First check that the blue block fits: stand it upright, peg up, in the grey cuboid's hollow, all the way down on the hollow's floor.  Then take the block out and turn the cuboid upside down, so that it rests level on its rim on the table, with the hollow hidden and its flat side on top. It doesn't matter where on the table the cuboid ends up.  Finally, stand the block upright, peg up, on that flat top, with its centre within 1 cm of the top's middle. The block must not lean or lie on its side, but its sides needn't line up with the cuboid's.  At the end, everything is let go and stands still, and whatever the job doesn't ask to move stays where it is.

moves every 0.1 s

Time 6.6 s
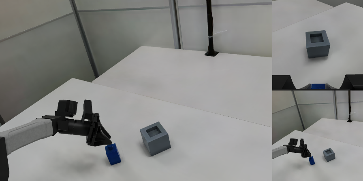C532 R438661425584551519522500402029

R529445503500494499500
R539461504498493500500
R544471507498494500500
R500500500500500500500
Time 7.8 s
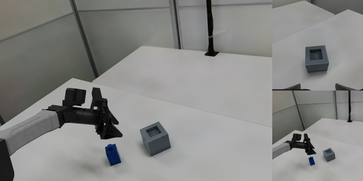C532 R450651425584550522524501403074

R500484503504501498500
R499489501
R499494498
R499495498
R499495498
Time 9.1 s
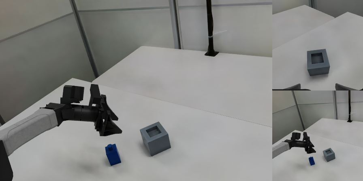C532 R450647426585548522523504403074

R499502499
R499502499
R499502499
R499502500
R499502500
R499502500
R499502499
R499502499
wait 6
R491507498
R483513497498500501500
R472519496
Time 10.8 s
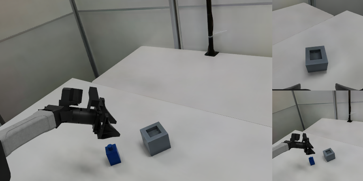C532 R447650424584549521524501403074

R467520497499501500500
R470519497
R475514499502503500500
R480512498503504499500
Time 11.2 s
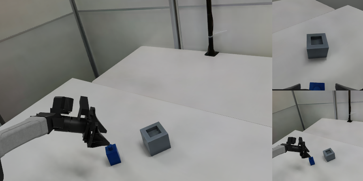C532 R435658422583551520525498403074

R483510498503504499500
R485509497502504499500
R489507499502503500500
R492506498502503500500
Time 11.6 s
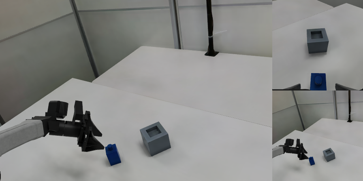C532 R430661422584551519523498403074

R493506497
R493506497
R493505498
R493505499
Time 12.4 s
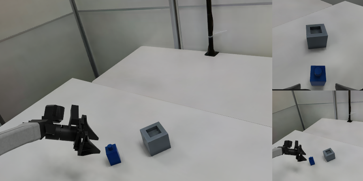C532 R425664421584551518522499402074

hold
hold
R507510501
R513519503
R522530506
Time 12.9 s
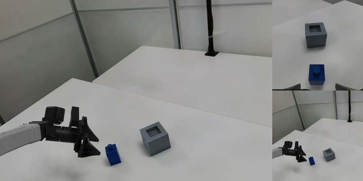C532 R425665420584551518521499402074

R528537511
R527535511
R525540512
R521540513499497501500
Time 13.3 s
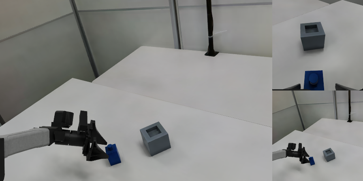C532 R432672420586549515518499402074

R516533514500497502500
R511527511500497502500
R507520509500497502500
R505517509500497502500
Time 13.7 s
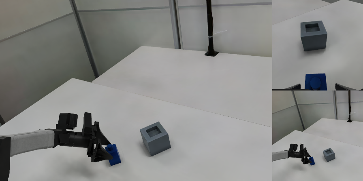C532 R435675421586549516518500402074

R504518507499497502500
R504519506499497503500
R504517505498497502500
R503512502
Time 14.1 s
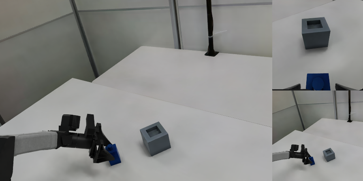C532 R436679423585550517520499402074

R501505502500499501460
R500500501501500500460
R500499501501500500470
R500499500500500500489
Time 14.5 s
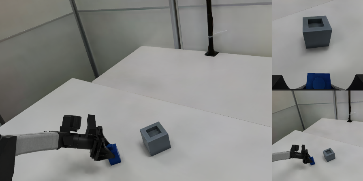C532 R436680423584551518521500402042

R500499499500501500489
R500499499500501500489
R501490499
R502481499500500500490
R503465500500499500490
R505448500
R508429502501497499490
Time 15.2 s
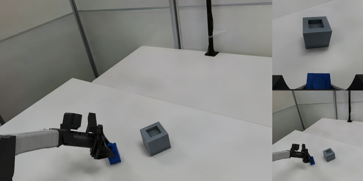C532 R436677424583552518522497403042

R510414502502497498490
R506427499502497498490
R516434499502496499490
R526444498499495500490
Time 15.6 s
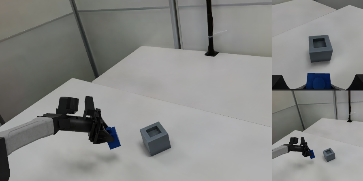C532 R441658427584550522525501403042

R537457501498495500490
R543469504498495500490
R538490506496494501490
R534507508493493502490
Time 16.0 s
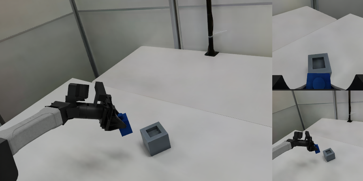C532 R457648428584548525526503404042

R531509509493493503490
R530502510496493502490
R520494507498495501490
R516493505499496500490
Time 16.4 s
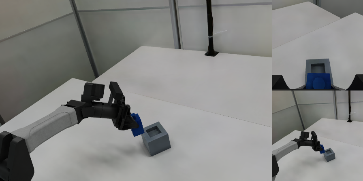C532 R466651430582551526530501405042

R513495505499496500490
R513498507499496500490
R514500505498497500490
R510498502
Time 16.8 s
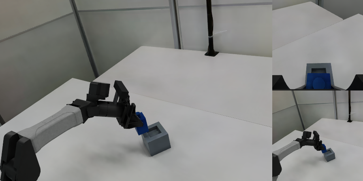C532 R471653432581551528533500406042

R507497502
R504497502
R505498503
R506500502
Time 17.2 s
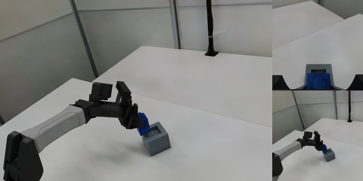C532 R472654433581551529534499406042

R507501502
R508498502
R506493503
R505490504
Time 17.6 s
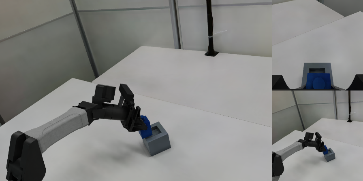C532 R473658432580553528534498406042

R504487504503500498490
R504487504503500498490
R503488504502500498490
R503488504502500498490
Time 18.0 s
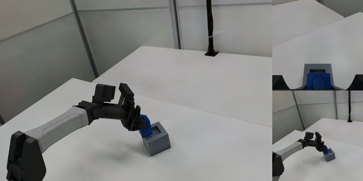C532 R473656433581552528534499406042

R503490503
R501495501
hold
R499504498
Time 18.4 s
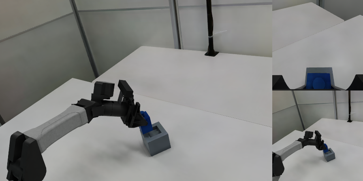C532 R474654434581550529534500406042

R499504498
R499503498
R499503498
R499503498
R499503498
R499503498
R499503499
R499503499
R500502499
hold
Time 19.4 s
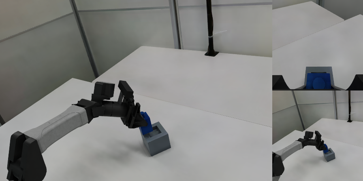C532 R474654434581551529534499406042

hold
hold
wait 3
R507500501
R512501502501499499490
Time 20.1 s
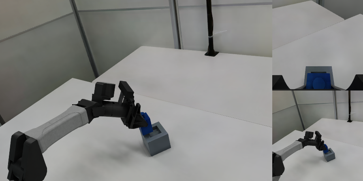C532 R474655434581551529534499406042

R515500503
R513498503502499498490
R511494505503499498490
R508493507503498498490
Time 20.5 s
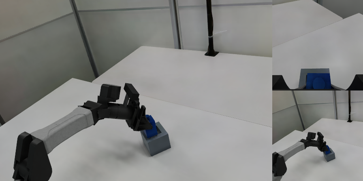C532 R478658432581552527533497406042

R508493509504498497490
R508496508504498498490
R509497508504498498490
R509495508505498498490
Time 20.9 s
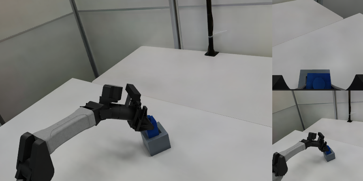C532 R480659433581552527533496406042

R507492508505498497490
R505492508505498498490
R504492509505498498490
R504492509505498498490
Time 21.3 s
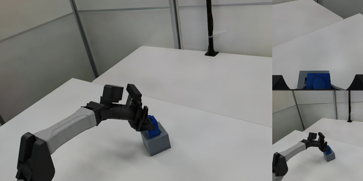C532 R480659433581552527533497406042

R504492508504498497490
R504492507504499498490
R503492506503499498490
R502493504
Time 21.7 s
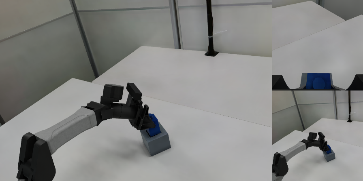C532 R481658434581550529535499406042

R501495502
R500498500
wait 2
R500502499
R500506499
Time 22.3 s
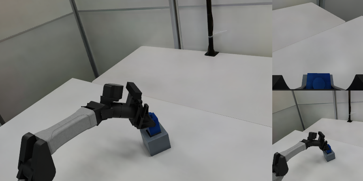C532 R481657435582549530535500406042

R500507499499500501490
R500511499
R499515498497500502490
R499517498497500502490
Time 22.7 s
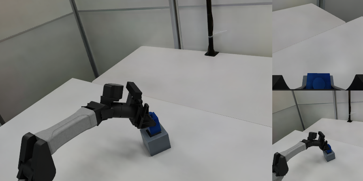C532 R482658435582549530535500406042

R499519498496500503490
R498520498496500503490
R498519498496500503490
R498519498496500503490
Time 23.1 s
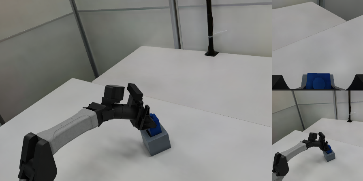C532 R482659435582549530535499406042

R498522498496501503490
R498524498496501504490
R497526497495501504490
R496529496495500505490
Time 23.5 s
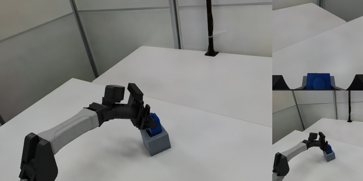C532 R483659436582548530535499406042

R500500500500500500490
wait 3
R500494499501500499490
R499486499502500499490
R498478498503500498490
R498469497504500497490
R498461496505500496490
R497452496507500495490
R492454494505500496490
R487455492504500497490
